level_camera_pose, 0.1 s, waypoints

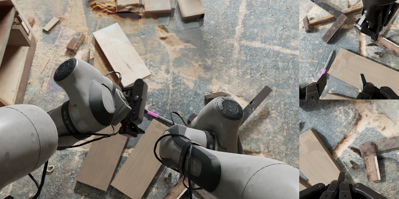R 92 967 224, -25 96 -11, 50 3 -87, 0. L -22 905 327, 49 87 -5, -13 2 -99, 66. Camera 1078, 0 91 41, 100 0 0
R523742306475596489550503413000 L495726332549587495487502401066

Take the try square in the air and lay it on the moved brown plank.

R524742304475596489550503413040 L495725331549587495487502401067
